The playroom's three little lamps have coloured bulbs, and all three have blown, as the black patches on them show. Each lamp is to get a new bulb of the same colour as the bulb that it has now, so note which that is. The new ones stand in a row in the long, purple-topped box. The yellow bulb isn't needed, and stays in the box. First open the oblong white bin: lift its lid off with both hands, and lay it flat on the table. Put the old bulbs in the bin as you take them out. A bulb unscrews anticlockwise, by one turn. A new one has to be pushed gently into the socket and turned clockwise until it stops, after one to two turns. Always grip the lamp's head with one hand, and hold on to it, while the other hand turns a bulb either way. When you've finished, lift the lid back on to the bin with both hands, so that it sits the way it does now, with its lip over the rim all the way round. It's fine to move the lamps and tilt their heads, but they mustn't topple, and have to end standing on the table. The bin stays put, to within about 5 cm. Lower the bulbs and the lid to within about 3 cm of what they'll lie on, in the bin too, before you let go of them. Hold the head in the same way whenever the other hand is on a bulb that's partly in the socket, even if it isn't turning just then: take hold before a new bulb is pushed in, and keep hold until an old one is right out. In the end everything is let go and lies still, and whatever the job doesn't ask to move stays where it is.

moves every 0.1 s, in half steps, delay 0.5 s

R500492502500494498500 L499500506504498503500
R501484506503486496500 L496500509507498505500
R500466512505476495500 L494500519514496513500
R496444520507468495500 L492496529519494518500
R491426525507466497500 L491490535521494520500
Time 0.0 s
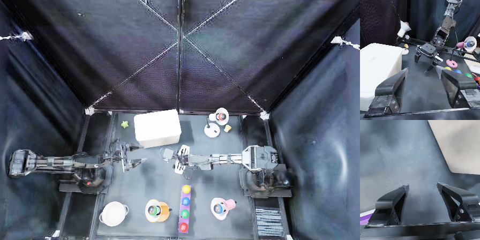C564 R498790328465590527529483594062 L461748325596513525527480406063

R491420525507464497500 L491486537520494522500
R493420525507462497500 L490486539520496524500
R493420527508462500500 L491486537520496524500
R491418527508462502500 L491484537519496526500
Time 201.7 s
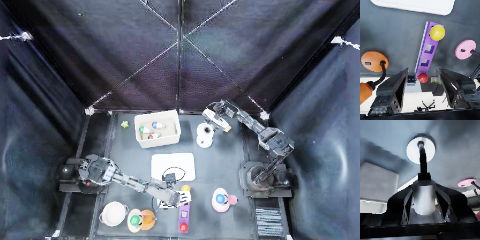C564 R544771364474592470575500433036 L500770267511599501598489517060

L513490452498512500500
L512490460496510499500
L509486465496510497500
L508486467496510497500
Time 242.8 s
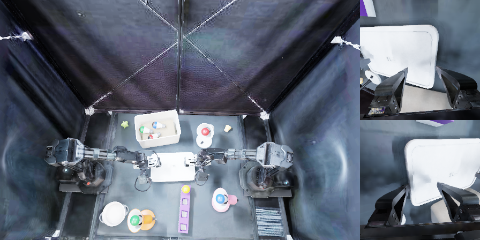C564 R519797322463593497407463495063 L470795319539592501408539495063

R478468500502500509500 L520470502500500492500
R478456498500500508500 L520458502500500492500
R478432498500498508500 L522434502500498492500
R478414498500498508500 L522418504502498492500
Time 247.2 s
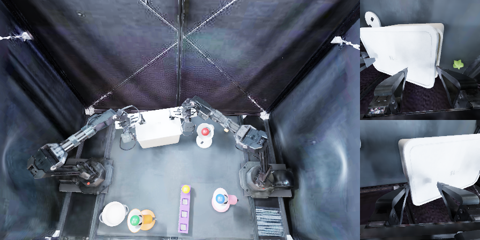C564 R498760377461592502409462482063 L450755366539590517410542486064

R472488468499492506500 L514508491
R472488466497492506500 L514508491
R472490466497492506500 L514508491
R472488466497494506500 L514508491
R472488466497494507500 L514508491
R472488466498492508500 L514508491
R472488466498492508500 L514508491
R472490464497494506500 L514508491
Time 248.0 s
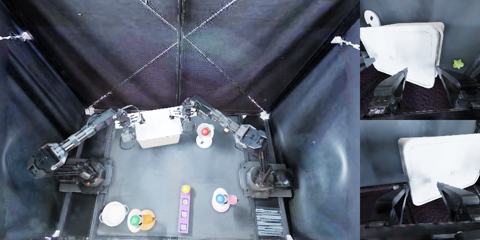C564 R497760378460592502409461482063 L449755367539590517410542486064

R500500500500500500500 L500500500500500500500
R500500500
R497500495
R497500495
R497500495
R497500493
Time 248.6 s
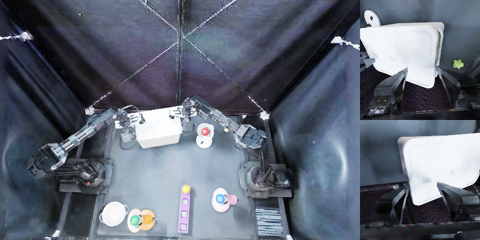C564 R497760378460592502410461482063 L449755367539590517410542486064

R495500493 L504502499
R492498490 L507500497
R490498488 L509500498
R487498485 L509502498
R485496481498500498500 L507504495498502498500
R484496477 L505506493
R481498472499500496500 L502510490499504494500
R478498467 L498516487499504494500
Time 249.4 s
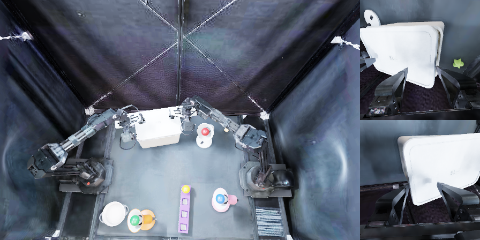C564 R497760379460592503410461482063 L449755367539590518410542486063

R479498463499498496500 L496516489497502493500
R478496465501498496500 L498514489497502493500
R479498463499498496500 L498514489497502493500
R478496467 L497512493
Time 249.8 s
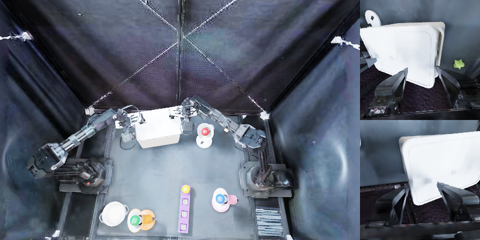C564 R498761379462593503408463484063 L450755367540590517410543487063

R481494474 L499506494
R480492476 L501504496
R480492476 L501504496
R480492478 L500504498
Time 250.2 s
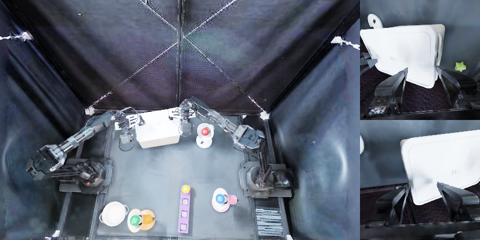C564 R497761377466594503407467486063 L449758365544589516412546489063

R480494478
R482494476 L501502496
R482494478 L503502496
R482494478 L503502496
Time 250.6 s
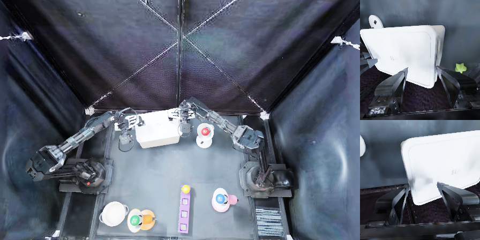C564 R497761376467594503406468486063 L449758365545588516412547489063

R484494479 L503502496
R484494479 L503502496
R484494479 L503502496
R484494479 L503502496
R482494478 L503502496
R484494479 L503502496
R484494479 L503502496
R482498478 L503506496
R482500478 L500508498
R480504476502498502500 L500512498500502498500
R480508476 L500516498
R480510476 L500514500
R482508478498498502500 L502512502498502498500
R483508484 L501508506
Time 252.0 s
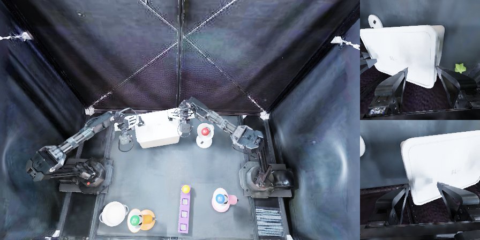C564 R497761376467594503406468486063 L448759365545588516412547488063

R482506490 L500506510
R481500494 L500504512
R482494497 L502502513
R484494499 L506500511
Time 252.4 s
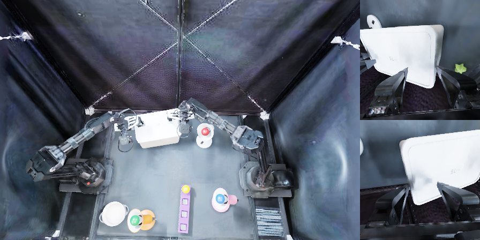C564 R496762376467594505406468487063 L448761365545588516412547490063

R486494499497498504500 L508500512496502497500
R486498497493498503500 L507502507493502497500
R487502493491496502500 L509504504491502496500
R487502491489496502500 L510504502488500498500
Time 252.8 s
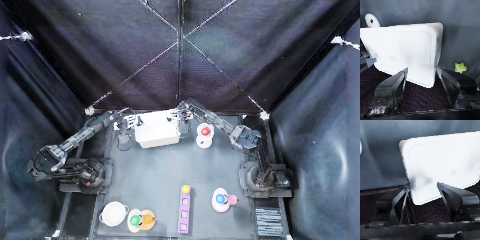C564 R495764377468595504406468488063 L447762367545588515412547490063

R488502489489498502500 L510504502489500496500
R488500489489498502500 L508506500491502496500
R488500489491498502500 L508506500491502496500
R486500489493498503500 L509508498492502498500
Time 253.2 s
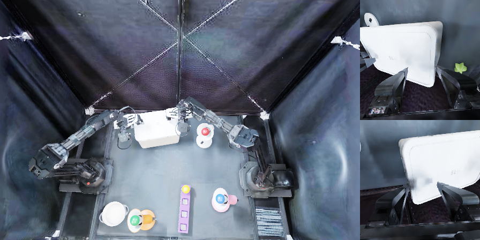C564 R495765378468595502406469488063 L446763369546588513412547489063

R488500488 L509506498
R486500487 L509506498
R486500487 L509506498
R488500488 L509506498
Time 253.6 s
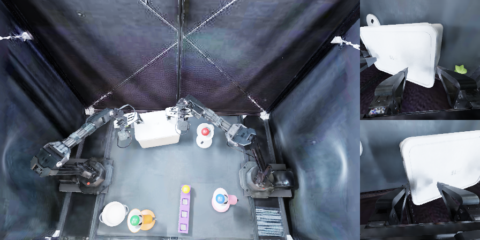C564 R495766379469595497405469490063 L446763370547588509413548486063

R488500488 L509506498
R488502488 L509506498
R486502487 L509506498
R488502488 L509506498
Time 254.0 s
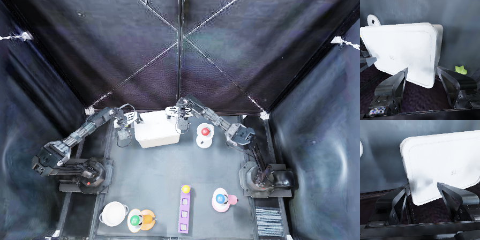C564 R495766379469595496405469490063 L446763370547588508413548486063

R488500488 L509506498
R486502487 L509506498
R486500487 L509506498
R486500487 L509506498
R487498485 L509504496
R489498484 L509504494
R489500482 L510504490
R490498480499496504500 L512504488498500500500
R490500478 L511506488
R490500480 L511508486
R490502480 L513508486
R490500480 L511508486
R490502478 L511508484
R490502478 L513508486
R490502478 L511508484
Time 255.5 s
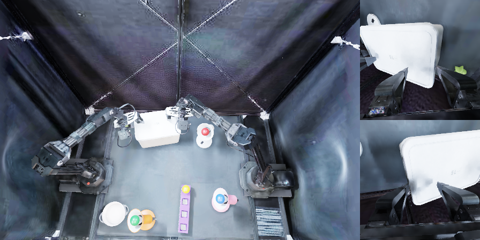C564 R495766379469595496406468490063 L446763370547588508414548484063

R490502478496496501500 L511508486
R490502478496496501500 L511508486
R490502478496496501500 L511508486
R488502477496494501500 L511508484
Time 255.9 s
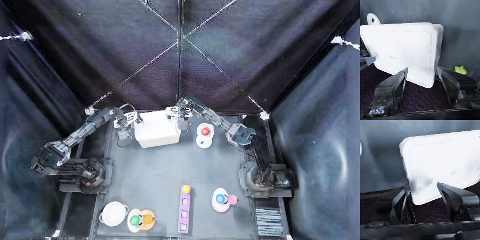C564 R495766379468595497406468491063 L446763370547588509414548484063

R490502478496494501500 L511508484
R490502478 L511508484
R488500479 L511508484
R490500480 L511508486
R491500482 L509506485
R493500484 L507506487
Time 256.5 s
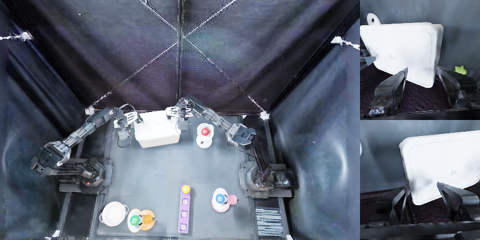C564 R495766379468595496406468490063 L446763370547588509414548484063

R498498487 L502502490
R504496491 L495500493
R511492494 L487496491
R519486496 L481492494
R524466501 L478474498
R529448508 L476460499
R528430514 L480444500
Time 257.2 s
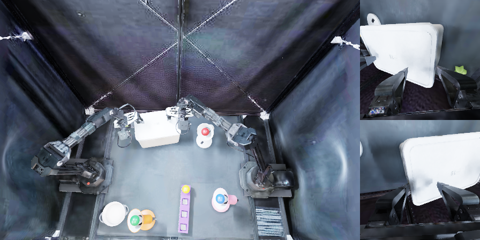C564 R495766378468595495406468489063 L446763370547588508414548485063

R525414517 L482438500
R525426519504506501500 L484448501
R525446519502506498500 L485460503
R522468523502506498500 L487480504
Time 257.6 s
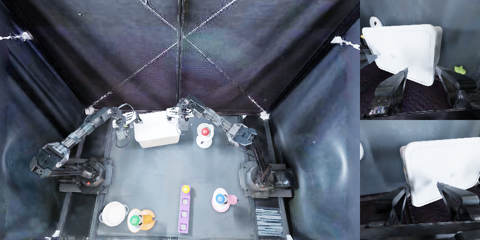C564 R496765376468594492406467488063 L445760369549587507414549486062

R522486523502506498500 L487492504
R520498524501506496500 L489498504
R520498524501506496500 L489500504
R522502523501506496500 L491500502
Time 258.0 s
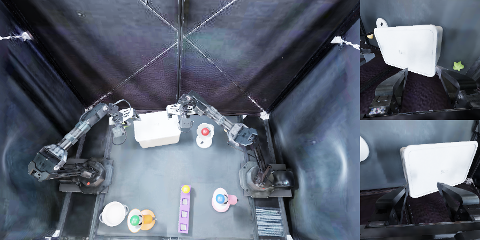C564 R496754375467594492407466486063 L444751368549587506414549487062

R520502522500506498500 L495500503
R519502520500506498500
R515498515
R509496508
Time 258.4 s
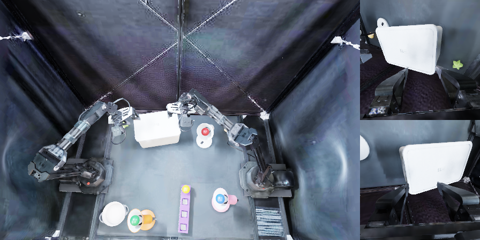C564 R496751375467594493407466486063 L443749368548587506414549486062

R504496501
R500496498
R500494498
R500494498
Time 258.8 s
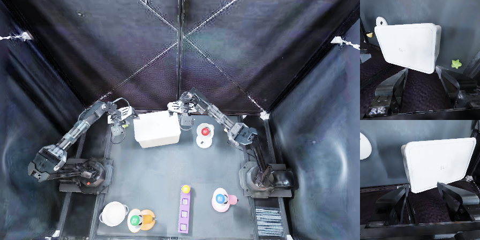C564 R498751377468594493406467488063 L442749369548588507414548485062

R500496498
hold
hold
hold
hold
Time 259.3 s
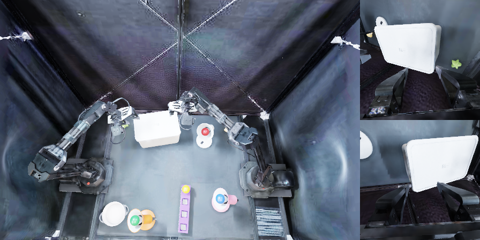C564 R499751378468595494406467489063 L442749369548588507414548485062

hold
hold
hold
hold
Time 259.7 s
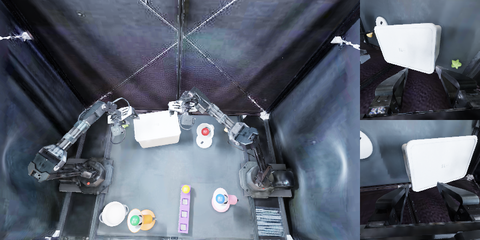C564 R499751378468594494406467488063 L442749369548588507414548485062

hold
hold
hold
hold
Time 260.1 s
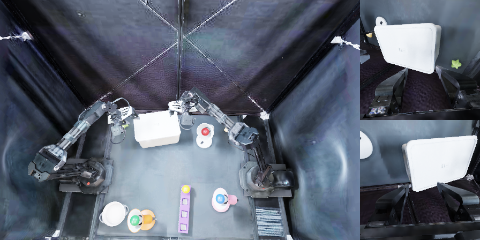C564 R499751378468594494406467488063 L442749369548588507414548485062

hold
hold
hold
hold
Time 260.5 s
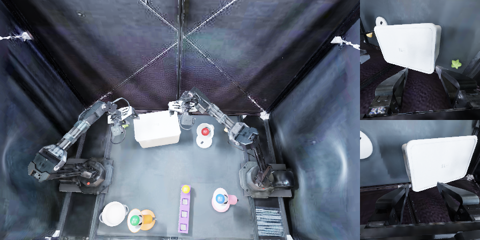C564 R499751378468594494406467488063 L442749369548588507414548485062

done
